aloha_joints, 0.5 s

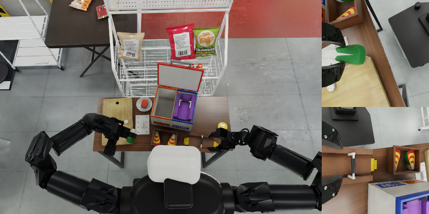R joints -92 -91 122 -131 -35 24 31, 289 -220 103, 12 55 -83, 98 -19 1, 56. L joints -83 68 -98 -114 -57 -49 -35, 351 213 104, 12 -24 -96, 41 90 -18, 37. Camera 9 43 1347, 38 0 -93, -3 -100 -1
[-1.442, 1.188, -1.714, -1.996, -1.000, -0.855, -0.603, 0.39, -1.603, -1.584, 2.134, -2.295, -0.612, 0.419, 0.542, 0.60]

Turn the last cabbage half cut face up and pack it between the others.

[-1.406, 1.301, -1.687, -2.119, -1.265, -0.786, -0.294, 0.34, -1.546, -1.559, 2.189, -2.192, -0.688, 0.093, 0.484, 0.65]
